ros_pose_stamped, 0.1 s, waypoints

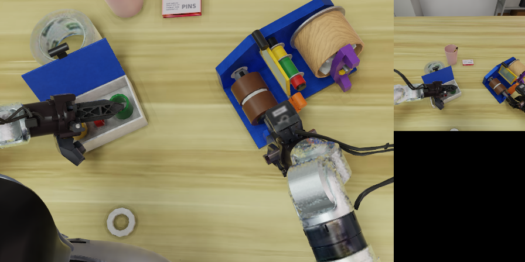R 241 -201 54, 42 26 -87, -51 86 1, 34. L 285 50 90, 32 -85 -42, -34 -52 78, 0. Camera 1 -204 877, 30 15 -94, 6 -99 -14
right_pose: {position: {x: 0.2408, y: -0.2015, z: 0.0543}, orientation: {x: -0.255, y: 0.933, z: 0.073, w: 0.243}}
right_gripper: {position: 0.0336}
left_pose: {position: {x: 0.2854, y: 0.0499, z: 0.0901}, orientation: {x: 0.840, y: -0.071, z: 0.231, w: 0.486}}
left_gripper: {position: 0.0000}

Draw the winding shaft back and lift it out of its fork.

right_pose: {position: {x: 0.2439, y: -0.1996, z: 0.0451}, orientation: {x: -0.255, y: 0.934, z: 0.069, w: 0.240}}
right_gripper: {position: 0.0340}
left_pose: {position: {x: 0.2852, y: 0.0501, z: 0.0902}, orientation: {x: 0.841, y: -0.072, z: 0.231, w: 0.484}}
